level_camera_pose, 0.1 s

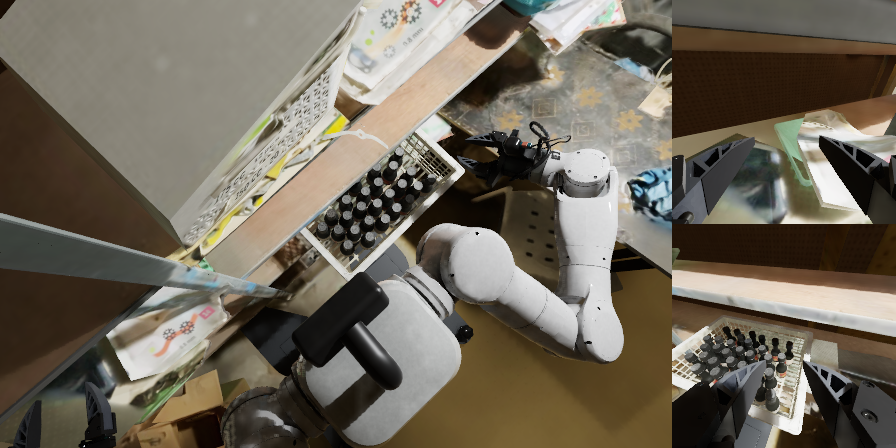R 323 879 352, -76 49 43, 49 -1 87, 47. L -439 657 -158, -34 26 90, 94 1 35, 90. Camera 858, 0 98 19, 100 0 0
R581720338424549543549499587047 L390664211466526590594501535090

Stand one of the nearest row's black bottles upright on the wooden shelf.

R581734333429554545553500585040
